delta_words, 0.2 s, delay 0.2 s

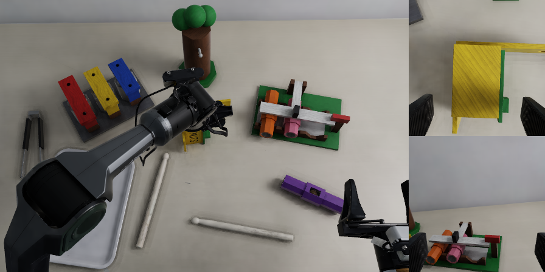R 301 628 185, -2 6 100, 100 9 1, 95. L -29 753 381, -5 94 33, 99 0 15, 78. Camera 856, 0 91 41, 100 0 0

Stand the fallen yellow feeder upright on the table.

L left 1 down 25 away 10 tipaway 0 close 1
